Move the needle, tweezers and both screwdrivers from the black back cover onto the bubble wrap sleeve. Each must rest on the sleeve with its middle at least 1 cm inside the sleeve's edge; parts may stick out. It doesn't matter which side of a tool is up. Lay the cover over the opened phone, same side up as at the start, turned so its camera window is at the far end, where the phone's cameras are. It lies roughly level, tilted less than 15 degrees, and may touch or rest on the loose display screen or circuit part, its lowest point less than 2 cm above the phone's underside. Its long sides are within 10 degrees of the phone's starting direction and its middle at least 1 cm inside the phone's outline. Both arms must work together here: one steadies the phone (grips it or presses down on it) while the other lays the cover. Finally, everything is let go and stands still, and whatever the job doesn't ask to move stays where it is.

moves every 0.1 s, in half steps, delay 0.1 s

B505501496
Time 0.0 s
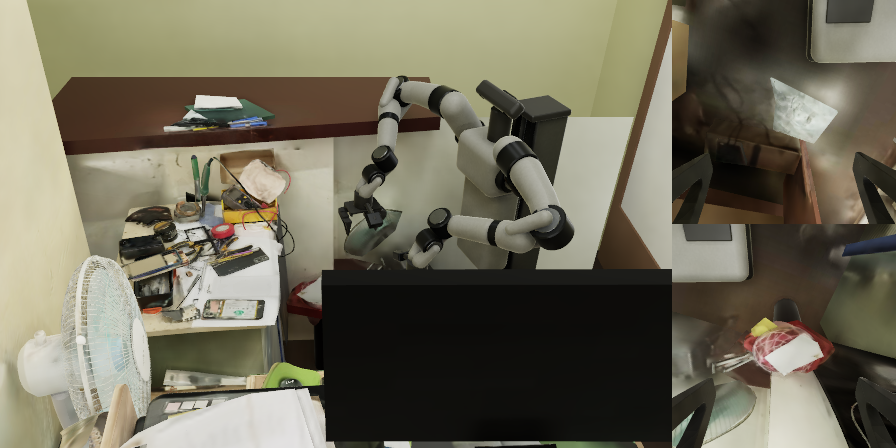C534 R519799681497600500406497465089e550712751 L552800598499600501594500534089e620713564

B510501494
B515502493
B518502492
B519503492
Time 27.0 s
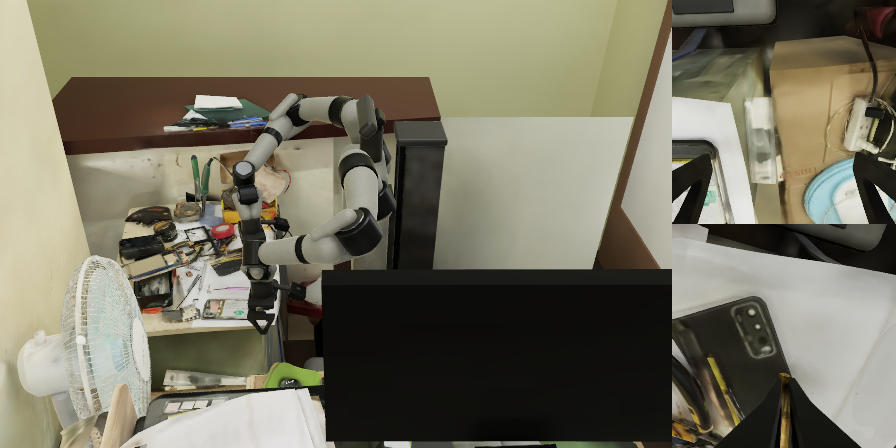C534 R439800648500600501527501404005e470715721 L453796575500600499499499400089e511699539

R515498438500518502495
R528498423498518502495
R521498442496510500495
R517500448498510500496
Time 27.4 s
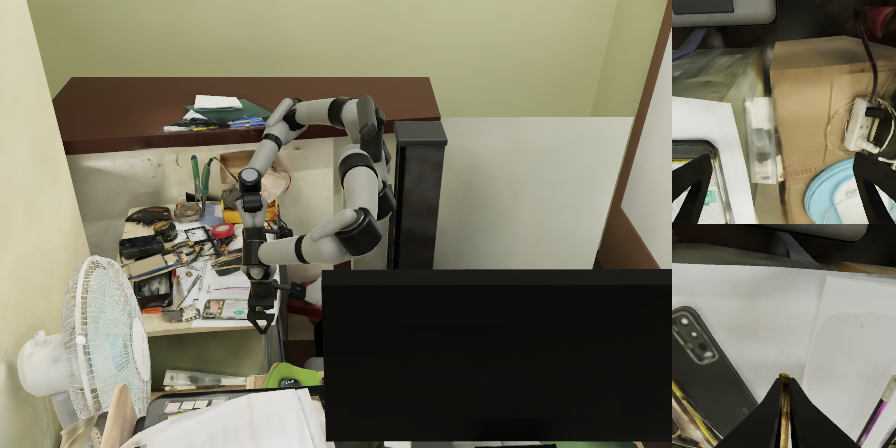C534 R442799638499600501517501401005e467717717 L453796575500600499499499400089e511699539

R517502446500516500496
R523500438498514498496
R523500446498510498496
R511502466500508500496
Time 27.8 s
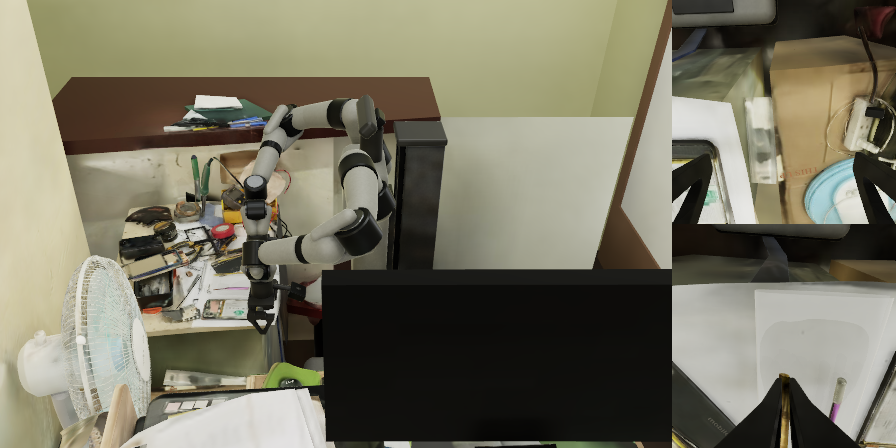C534 R445799628499600501506501400004e464720712 L453796575500600499499499400089e511699539

R510510476
R506516482498504500496
R504522486
R500518488
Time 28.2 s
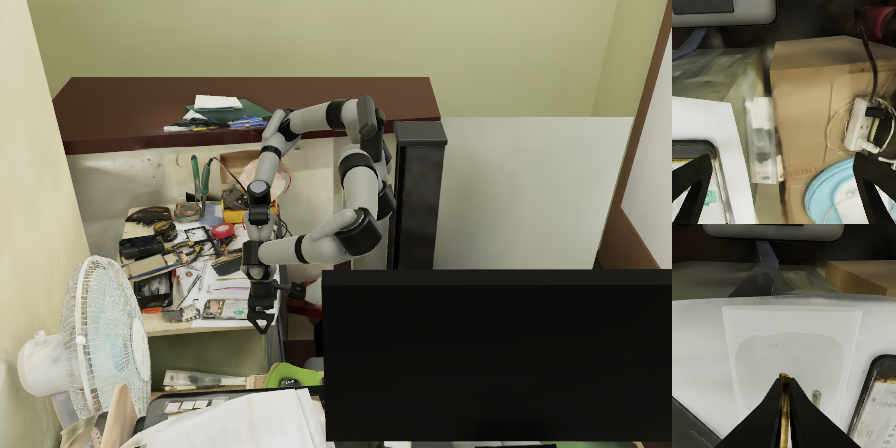C534 R448801625500600501505501400004e462722710 L453796575500600499499499400089e511699539

R496514488
R494510490
R496510492
R494512496
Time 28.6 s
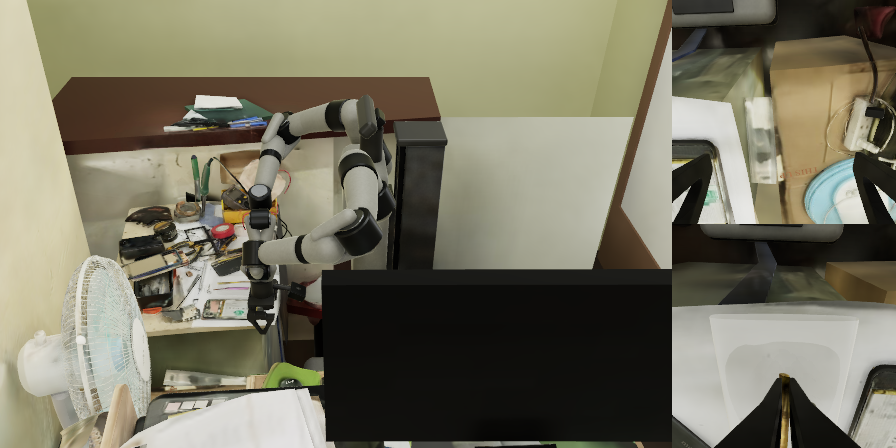C534 R448803624500600501505501400004e462723709 L453796575500600499499499400089e511699539

R494512496
R494508494
R496504494498504500514
R496504494498504500513
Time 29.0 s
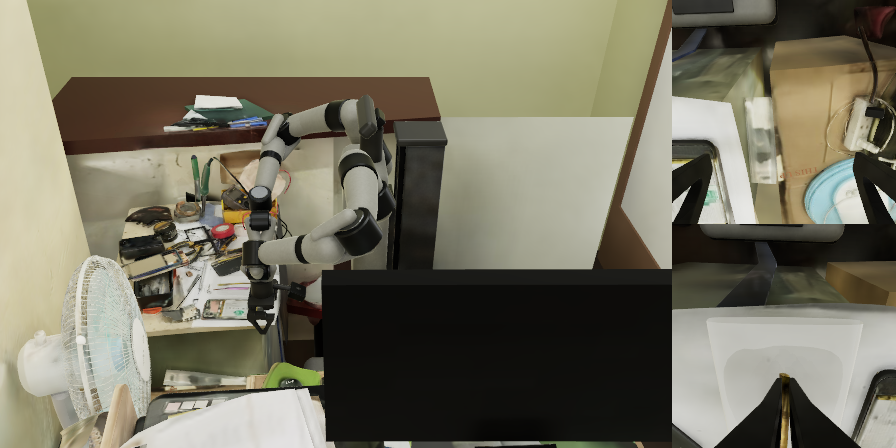C534 R448804624500600501505501400005e462724709 L453796575500600499499499400089e511699539

R494500496498504500511
R494498496
R496498496
R496500496
R496498496
R496498496
R498498496
hold
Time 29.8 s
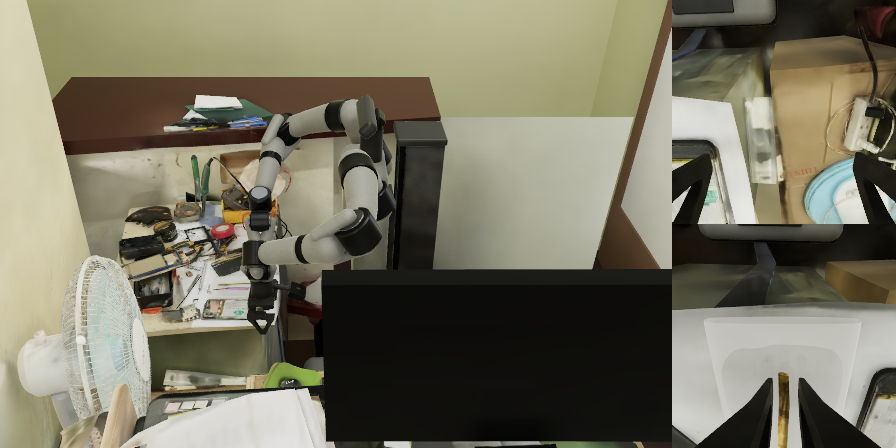C534 R448804624500600501504501400016e462724709 L453796575500600499499499400089e511699539

R498486502
R496472506
R483472534500490502500
R475480560500480502500
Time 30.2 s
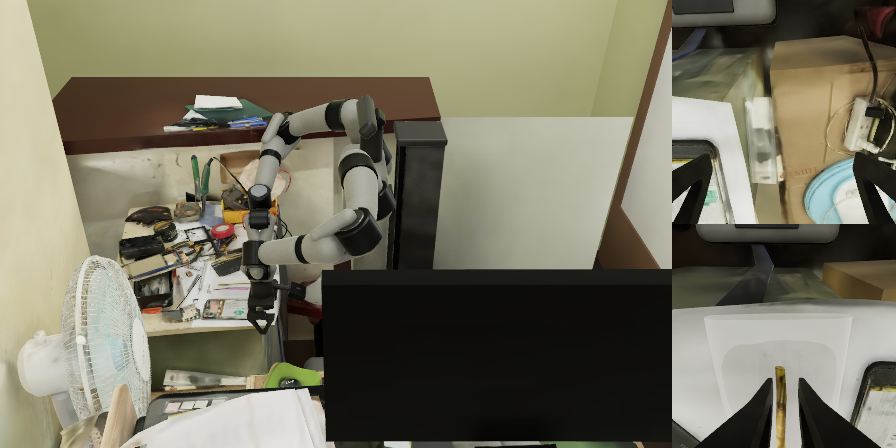C534 R447801625500600500506500400016e463722710 L453796575500600499499499400089e511699539

R477492562502484502500
R473496561502486502507
R469498567500482502507
R462498579502482502505
